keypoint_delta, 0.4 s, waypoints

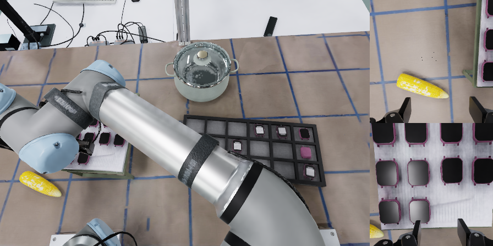R -349 592 175, 0 100 1, 100 0 -6, 49. L -552 538 175, 0 100 0, 100 0 -6, 74. Camera 813, -5 91 41, 100 5 0

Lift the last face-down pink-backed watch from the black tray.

R615518611496500501505499499 L500500500
